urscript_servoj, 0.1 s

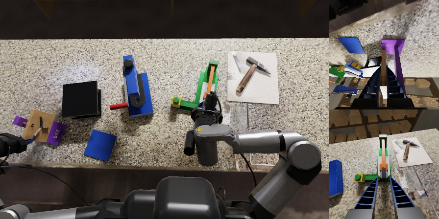R joints -111 -65 78 -132 -66 92 16, 433 -136 183, 71 -13 -69, -19 -98 -1, 32. L joints 65 100 73 -56 125 91 -38, 277 613 186, 35 -19 -92, 25 96 -10, 14. Camera 147 1 1083, 28 5 -96, 2 -100 -4
servoj([-1.9302, -1.1332, 1.3611, -2.3046, -1.1550, 1.6005, 0.2876]) # right
rq_move(176) # right
servoj([1.1347, 1.7439, 1.2707, -0.9842, 2.1789, 1.5832, -0.6625]) # left
rq_move(220) # left

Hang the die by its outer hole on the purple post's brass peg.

rq_move(174) # right
servoj([1.1352, 1.7353, 1.2907, -1.0122, 2.1408, 1.5662, -0.6729]) # left
rq_move(255) # left
